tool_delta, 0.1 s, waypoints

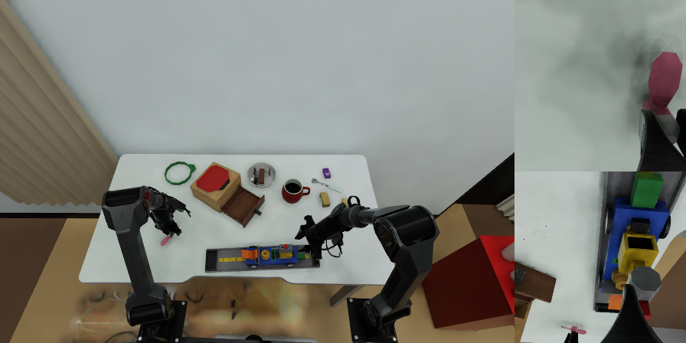R 138 923 331, -47 88 -3, 12 4 -99, 42. L -357 1021 419, -4 100 -8, 85 -1 -53, 18. Camera 1065, -1 82 57, 100 1 0

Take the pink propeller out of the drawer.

R555488449500515446501 L504498512501502503482
